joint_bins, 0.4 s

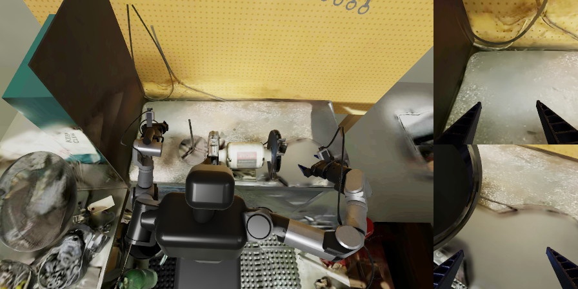R joints 59 -86 -56 -89 33 -59 19, 337 -501 175, 66 42 -62, 53 -85 -1, 103. L joints -34 20 12 -125 9 93 77, 533 286 173, 86 8 -50, 10 -100 1, 69. Camera -156 -41 1256, 46 0 -89, 3 -100 2

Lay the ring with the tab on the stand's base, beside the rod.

128 128 128 128 128 128 128 255 158 116 90 88 28 153 75 129
